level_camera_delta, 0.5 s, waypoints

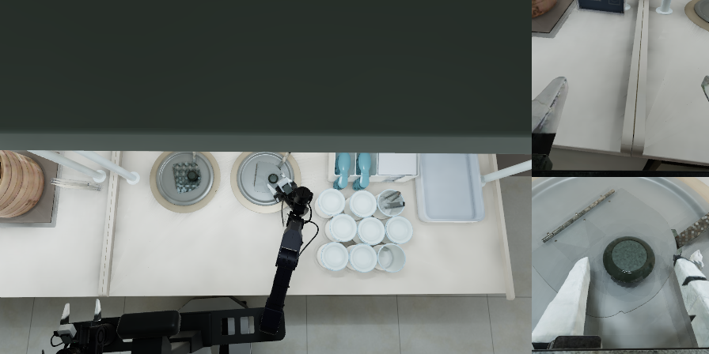R 45 1431 283, -53 40 74, 81 0 58, 64. L -657 1302 -193, -10 16 98, 99 -1 11, 101. Camera 1618, 0 98 20, 100 0 0

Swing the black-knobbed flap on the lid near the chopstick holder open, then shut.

R489514510500499500501
